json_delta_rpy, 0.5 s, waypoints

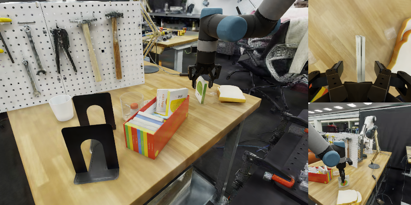R 528 -105 78, 1 0 -100, -61 -80 0, 60. Camera 117 525 408, 66 -56 -50, -66 -75 -2

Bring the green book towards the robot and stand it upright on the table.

{"arm": {"position": {"x": 10.7, "y": -9.4, "z": -3.2}, "rotation": {"roll": 0.0, "pitch": 0.0, "yaw": 0.6}}}
